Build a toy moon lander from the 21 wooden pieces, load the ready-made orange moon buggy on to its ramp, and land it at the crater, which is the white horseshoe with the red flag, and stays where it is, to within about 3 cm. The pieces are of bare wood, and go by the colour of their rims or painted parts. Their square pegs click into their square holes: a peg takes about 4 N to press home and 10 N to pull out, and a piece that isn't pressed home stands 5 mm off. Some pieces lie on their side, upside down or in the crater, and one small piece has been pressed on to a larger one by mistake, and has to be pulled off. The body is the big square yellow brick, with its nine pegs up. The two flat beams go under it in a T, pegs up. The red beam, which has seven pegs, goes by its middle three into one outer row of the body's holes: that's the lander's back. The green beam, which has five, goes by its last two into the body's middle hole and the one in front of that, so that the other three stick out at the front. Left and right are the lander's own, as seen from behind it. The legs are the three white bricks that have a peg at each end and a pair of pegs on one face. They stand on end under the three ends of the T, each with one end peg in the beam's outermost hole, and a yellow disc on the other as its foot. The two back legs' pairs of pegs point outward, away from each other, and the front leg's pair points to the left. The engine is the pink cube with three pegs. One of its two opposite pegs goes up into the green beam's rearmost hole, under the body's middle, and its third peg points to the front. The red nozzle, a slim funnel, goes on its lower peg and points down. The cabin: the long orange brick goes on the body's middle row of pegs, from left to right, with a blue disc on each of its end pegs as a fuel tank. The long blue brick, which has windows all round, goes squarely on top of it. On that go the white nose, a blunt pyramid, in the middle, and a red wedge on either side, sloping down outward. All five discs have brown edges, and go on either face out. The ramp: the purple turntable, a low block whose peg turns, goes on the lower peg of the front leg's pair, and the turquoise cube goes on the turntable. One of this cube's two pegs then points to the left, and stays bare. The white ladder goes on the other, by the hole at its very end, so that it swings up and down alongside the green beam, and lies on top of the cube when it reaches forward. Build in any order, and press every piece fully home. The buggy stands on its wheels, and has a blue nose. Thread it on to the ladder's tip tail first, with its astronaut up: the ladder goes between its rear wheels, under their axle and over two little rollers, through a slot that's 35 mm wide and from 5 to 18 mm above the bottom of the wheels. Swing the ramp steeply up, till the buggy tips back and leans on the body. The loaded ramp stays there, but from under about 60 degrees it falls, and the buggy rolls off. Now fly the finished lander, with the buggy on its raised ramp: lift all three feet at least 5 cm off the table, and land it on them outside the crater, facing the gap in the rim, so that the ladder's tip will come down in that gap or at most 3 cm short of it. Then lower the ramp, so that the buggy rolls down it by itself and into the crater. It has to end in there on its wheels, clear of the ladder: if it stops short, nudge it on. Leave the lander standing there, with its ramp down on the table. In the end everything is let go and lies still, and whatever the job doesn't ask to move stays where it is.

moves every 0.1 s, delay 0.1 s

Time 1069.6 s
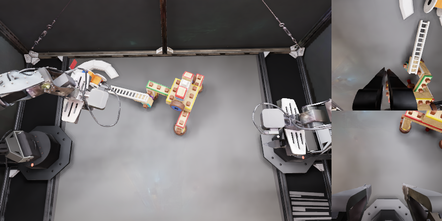C571 R570677291457590494505496400050 L441681313526597504518491598000

R498506500500500497500 L489493463499495497500
R498505500500501497500 L489495465499495498500
R498506499499500497500 L487496467498495497500
R498506499499500497500 L485498469497495498500
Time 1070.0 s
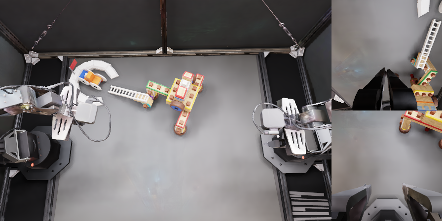C571 R570677291457590494504496400050 L438676300531595505510491599000

R499505499499500497500 L486498474497495498500
R499506499500500496500 L489500479498497499500
R499505500500500497500 L490502483498497499500
R498506499499500497500 L491503487498497500500
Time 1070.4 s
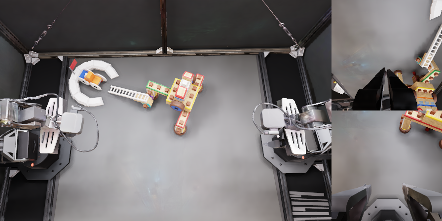C571 R570677291457590494504496400050 L433673291537593505503494600000

R498505499499500497500 L492503490498498500500
R498505500500500497500 L494505492
R498505500500500497500 L495505492499499501500
R498506499499500497500 L496505493499498501500
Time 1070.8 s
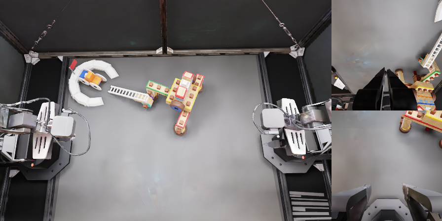C571 R570677291457590494504496400050 L430672288540592504499497600000

R498506500500500497500 L496505493
R498505499500500497500 L496505494499499502500
R498506499499500496500 L497505496
R498506499499500497500 L499505498
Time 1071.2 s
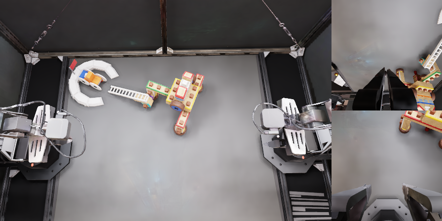C571 R570677291457590494504496400050 L429672286541591503497498600000

R498505499499500497500 L501506499
R498505500500500497500 L501507499
R498505500500500497500 L501507499
R498506500500500496500 L501506500
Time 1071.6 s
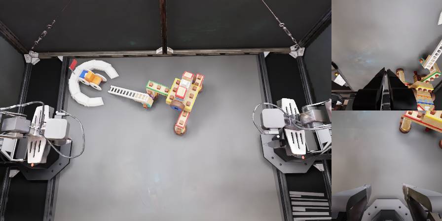C571 R570677291457590494505496400050 L428672285541591503497499600000

R499506499500500496500 L501506500
R498505499499500497500 L501507500501500503500
R498505499499500497500 L501507500
R498505499 L501506500
R498506500500500497500 L501507500
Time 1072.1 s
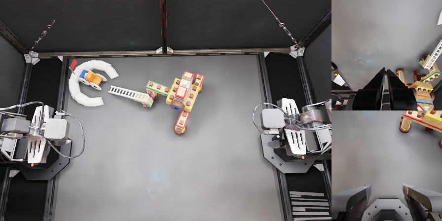C571 R570677291457590494504496400050 L428672285541591503496498600000

R498506500500500497500 L501507500
R498505500499501497500 L502506500
R498505500 L501507500
R498506499499500497500 L501506500
R498505499499500497500 L501506500500501503540
R498505500 L502506500500501503540
R498506500500500497500 L502506500500500503540
R498506500500500497500 L502507501501500503526
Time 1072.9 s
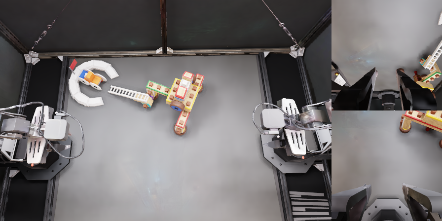C571 R570677291457590494504495400050 L428672285541591503497499600036

R498505500 L502506501501500503513
R498506499499500497500 L501506501501500503505
R498505499499500497500 L502506500
R497505500500501497500 L502506500
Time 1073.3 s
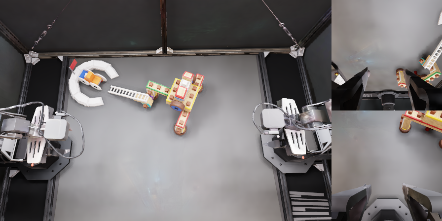C571 R570677291457590494504496400050 L428672285541591503497498600056

R498506500500500497500 L502506500
R498506500500500497500 L502506500
R498506499499500497500 L502507499
R498504499 L501507499500500503500
R498506500500500497500 L501507499500501503500
R499506499499500497500 L501506500501501503500
